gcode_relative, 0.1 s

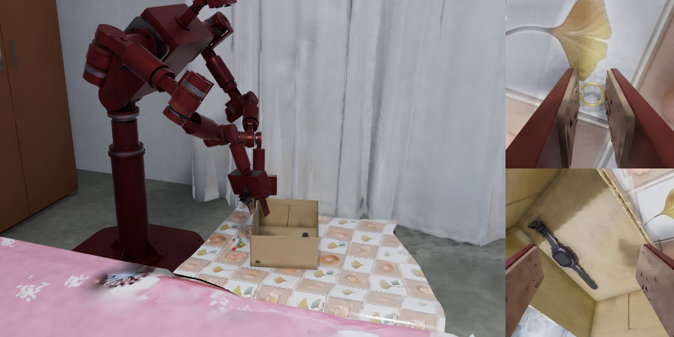R 430 -213 166, 28 11 -95, -89 41 -21, 57. L 329 66 30, 5 -17 -98, -95 -32 1, 14. Camera 959 -1740 905, -32 88 -34, 94 34 0

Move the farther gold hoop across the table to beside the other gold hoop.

T1 G91 G1 X0.0 Y0.0 Z0.0 A0.0 B0.0 C0.0 S56.5
T2 G91 G1 X-7.7 Y-9.5 Z11.6 A-0.5 B-0.5 C-0.2 S8.4
